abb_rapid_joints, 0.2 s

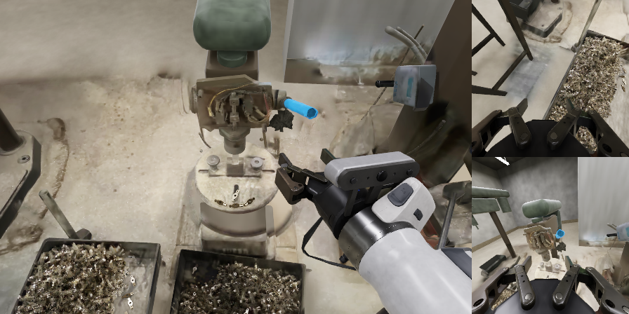R joints 29 -53 15 -120 -43 121 62, 329 -270 802, 96 -9 -25, -13 -98 -16, 77. L joints 6 -65 6 -163 1 125 7, 342 535 372, 45 -1 -89, 3 -100 2, 88. Camera 15 -9 1259, 60 -26 -76, -40 -92 0
T_ROB_R: MoveAbsJ [28.5,-52.5,15.1,-119.6,-43.0,120.6,62.3], vmax, fine, tool0;
T_ROB_R: g_MoveTo 77.3;
T_ROB_L: MoveAbsJ [5.5,-64.6,5.8,-163.2,1.3,124.7,6.9], vmax, fine, tool0;
T_ROB_L: g_MoveTo 87.8;

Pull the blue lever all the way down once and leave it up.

T_ROB_R: MoveAbsJ [27.4,-54.6,11.6,-120.3,-46.2,124.4,60.1], vmax, fine, tool0;
T_ROB_R: g_MoveTo 78.0;
